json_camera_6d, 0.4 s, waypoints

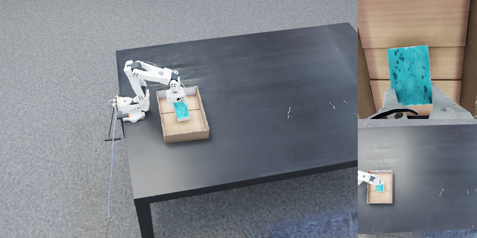R -1 -46 1366, 7 63 77, -99 14 -2, 40. Camera 1066, 0 -64 -77
{"arm": {"position": [-0.001, -0.046, 1.366], "rotation": [0.120, 0.763, -0.635, -0.990, 0.136, -0.025], "gripper": 0.040}}

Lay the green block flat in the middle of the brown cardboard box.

{"arm": {"position": [-0.005, -0.035, 1.376], "rotation": [0.113, 0.766, -0.633, -0.992, 0.121, -0.031], "gripper": 0.055}}
